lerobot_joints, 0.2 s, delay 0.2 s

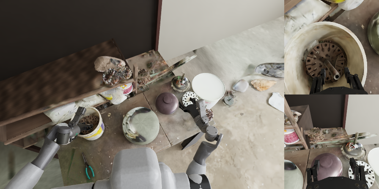R joints -2 7 33 -126 -8 48 55, 468 -310 276, 92 29 -25, 30 -95 1, 72. L joints -20 100 26 -122 -106 47 12, 393 332 191, 50 -17 -85, -33 -94 0, 45. Camera 16 -21 1210, 49 -2 -87, -7 -100 -2
{"right_j1.pos": -1.6, "right_j2.pos": 7.4, "right_j3.pos": 33.4, "right_j4.pos": -126.0, "right_j5.pos": -7.7, "right_j6.pos": 48.4, "right_j7.pos": 55.4, "right_grip.pos": 100, "left_j1.pos": -20.2, "left_j2.pos": 99.9, "left_j3.pos": 26.3, "left_j4.pos": -122.5, "left_j5.pos": -105.6, "left_j6.pos": 47.3, "left_j7.pos": 11.8, "left_grip.pos": 63}

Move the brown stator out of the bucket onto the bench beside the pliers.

{"right_j1.pos": -1.6, "right_j2.pos": 7.4, "right_j3.pos": 33.4, "right_j4.pos": -126.0, "right_j5.pos": -7.7, "right_j6.pos": 48.4, "right_j7.pos": 55.4, "right_grip.pos": 100, "left_j1.pos": -19.1, "left_j2.pos": 98.5, "left_j3.pos": 27.2, "left_j4.pos": -122.1, "left_j5.pos": -103.8, "left_j6.pos": 46.2, "left_j7.pos": 12.1, "left_grip.pos": 63}
